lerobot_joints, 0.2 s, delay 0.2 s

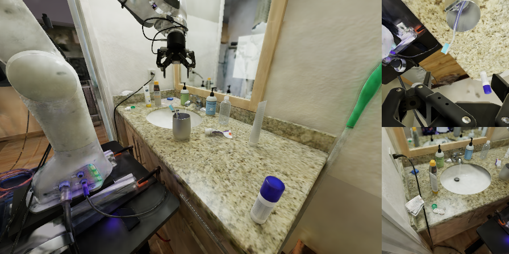R joints -5 -18 5 -132 -20 91 138, 348 -91 270, -36 -37 -86, 71 -70 0, 88. Camera -17 -508 327, 66 61 -44, 68 -73 2
{"j1.pos": -4.8, "j2.pos": -18.0, "j3.pos": 5.3, "j4.pos": -131.8, "j5.pos": -20.3, "j6.pos": 90.5, "j7.pos": 137.8, "grip.pos": 99}

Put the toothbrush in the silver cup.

{"done": true}
